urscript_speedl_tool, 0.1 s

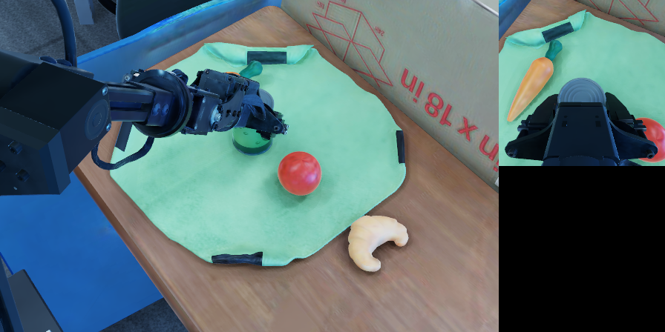R 2 539 466, 28 74 61, 90 0 -43, 44. Camera 590, 0 80 59, 100 0 0

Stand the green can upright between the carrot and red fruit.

speedl(in_tool([-0.011, 0.004, 0.003, 0.00, -0.02, 0.01]), a=5)
rq_move(0)
